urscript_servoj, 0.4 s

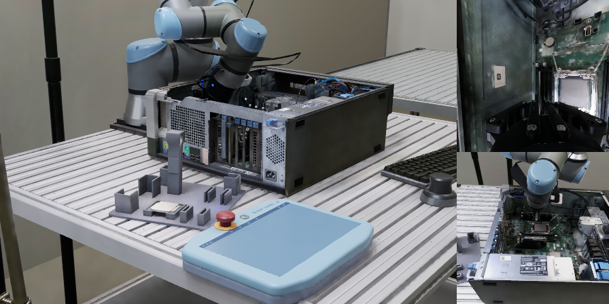R joints 61 -88 134 -107 -103 67, 255 -58 55, -50 2 -86, 86 -3 -50, 9. Camera 1328 -1275 496, -60 74 -30, 78 63 0
servoj([1.0687, -1.5321, 2.3309, -1.8746, -1.8063, 1.1612])
rq_move(230)

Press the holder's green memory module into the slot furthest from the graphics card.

servoj([1.0604, -1.5550, 2.3433, -1.8646, -1.8120, 1.1538])
rq_move(229)
